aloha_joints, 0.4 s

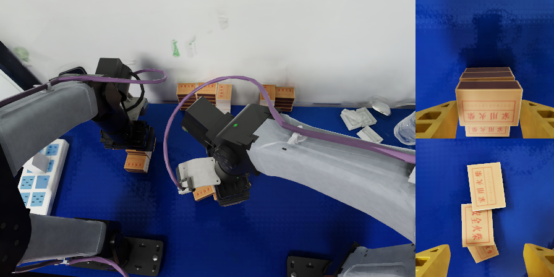R joints 54 89 57 -49 -3 -56, 168 12 73, 5 16 -99, 94 33 10, 61. L joints 1 84 47 -49 0 0, 243 233 51, 9 0 -100, 1 -100 0, 49. Camera -12 -13 619, 45 11 -89, 11 -99 -7
[0.013, 1.461, 0.828, -0.855, 0.004, 0.009, 0.52, 0.938, 1.555, 1.001, -0.856, -0.051, -0.977, 0.66]

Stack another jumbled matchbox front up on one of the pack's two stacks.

[0.014, 1.461, 0.828, -0.854, 0.004, 0.011, 0.68, 0.943, 1.581, 1.001, -0.849, -0.051, -0.980, 0.66]
